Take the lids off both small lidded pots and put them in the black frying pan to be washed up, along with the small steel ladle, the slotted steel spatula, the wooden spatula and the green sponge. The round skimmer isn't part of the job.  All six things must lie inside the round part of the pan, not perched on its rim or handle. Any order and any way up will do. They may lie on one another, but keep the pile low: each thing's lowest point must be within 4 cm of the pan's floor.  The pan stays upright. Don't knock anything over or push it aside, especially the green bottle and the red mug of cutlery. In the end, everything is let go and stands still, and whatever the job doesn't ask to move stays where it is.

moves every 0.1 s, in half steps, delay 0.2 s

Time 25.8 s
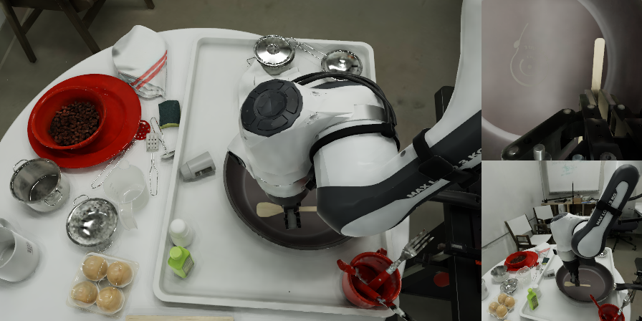C563 R526678315518598503506502400011e596528312

R555490551496496501490
R555500553498494502490
R560512560498494502490
R546508547497494504490
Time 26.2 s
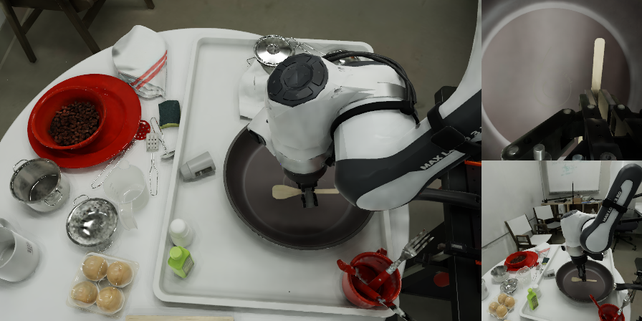C563 R534678323518598502506501400011e599525315

R534522535497494504490
R522534523497494504490
R515542515
R510548512
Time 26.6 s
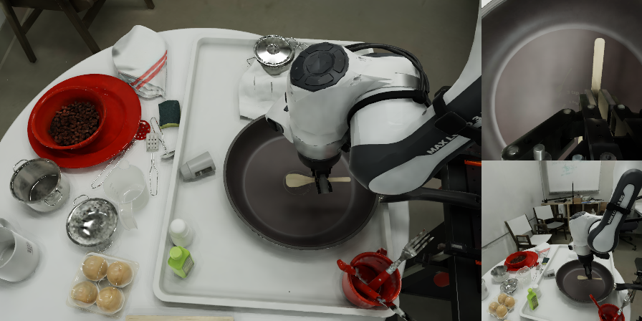C563 R541682331518598502506501400011e599526317

R506544513
R502538513
R498530512
R496522511
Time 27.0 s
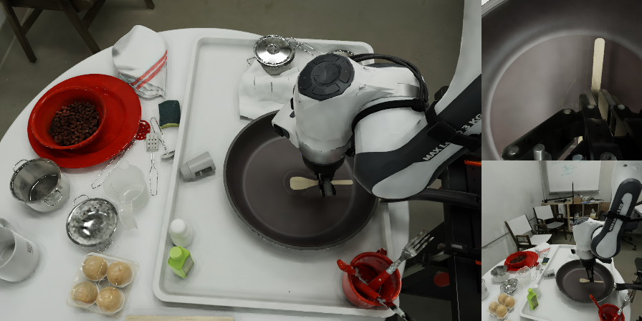C563 R544688332518598502507501400011e596528318

R492520511
R490518510
R490518510
R490516510
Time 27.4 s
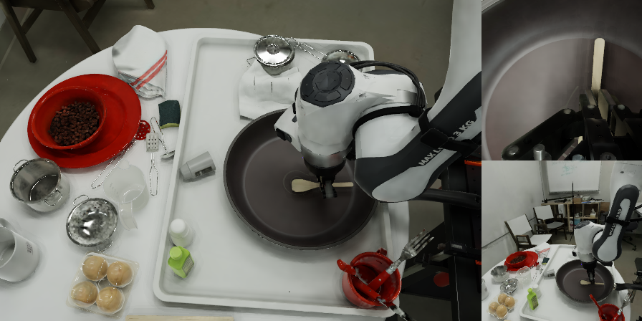C563 R545692332518598502507501400011e594531319

R488512510
R488508510
R486504510
R486502510
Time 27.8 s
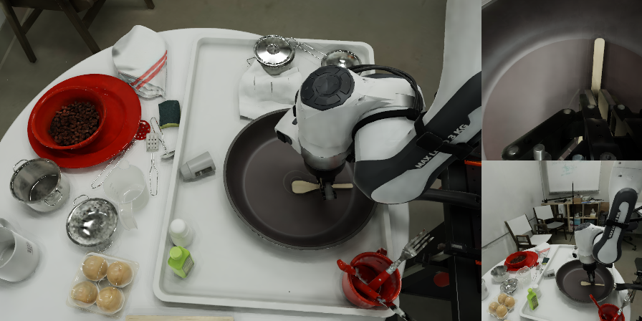C563 R545694332518598502507501400011e593532319

R488500508
R488500508
R491500506
R493500503
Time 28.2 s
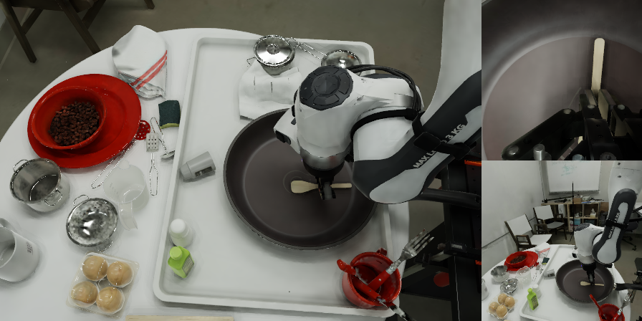C563 R545695333517598502507501400011e592532319

R496502497
R499500494
R501500494
R501500496
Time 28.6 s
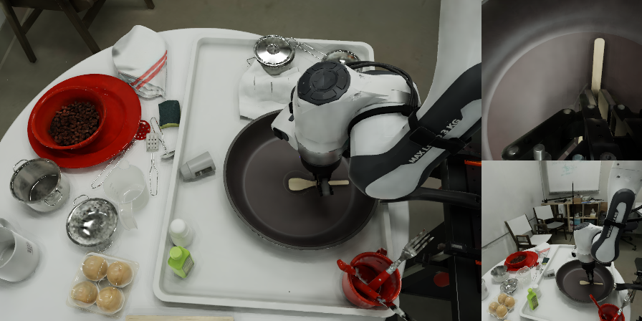C563 R544695334517599502509501400011e592533320

hold
hold
hold
R502498500500502498515
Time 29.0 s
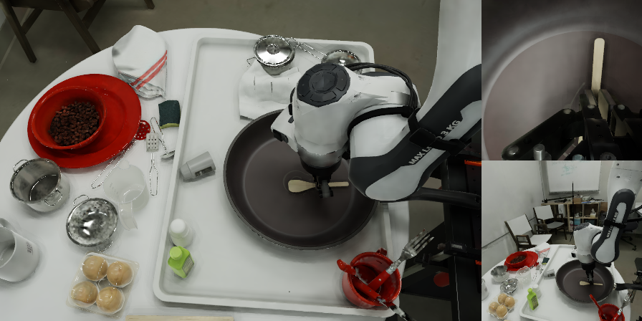C563 R543695333517599502509500400011e592533320

R502498500500502498515
R502498500500502498515
R502498500500502498506
hold
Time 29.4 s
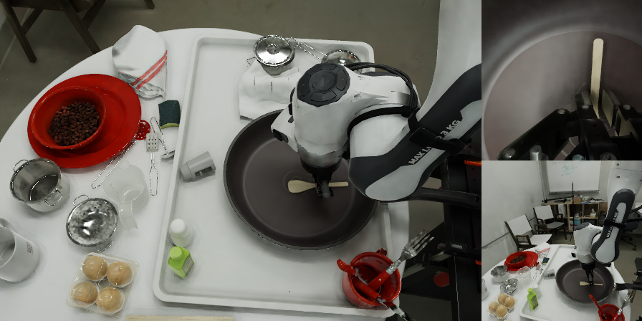C563 R543695333517599502509500400022e592533320

hold
hold
hold
hold
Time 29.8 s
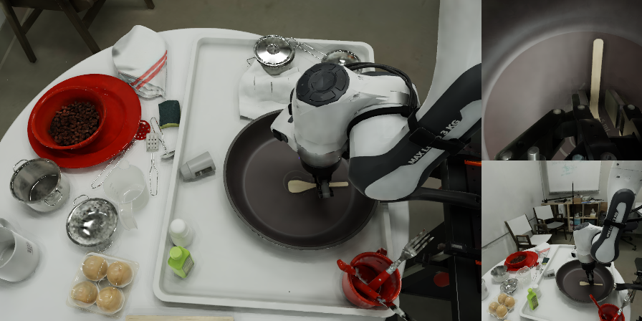C563 R544695333517599502509500400025e592533320

hold
hold
R498480500
R498460502
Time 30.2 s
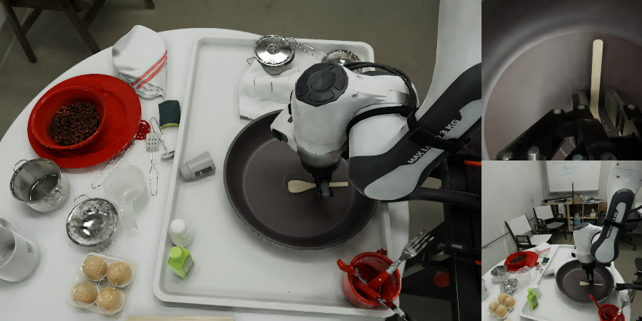C563 R544695333518598502508500400025e592532320

R487420506499500504540
R480384510499500508540
R459388521498500510540
R448406529498498512540
R438432535496498511540
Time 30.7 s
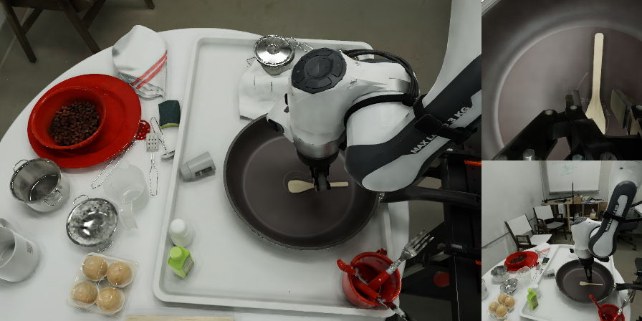C563 R540687335516599502507501400041e596529320

R455462522495498507534
R448484525495498507525
R438494527494496509516
R422502534494496509508
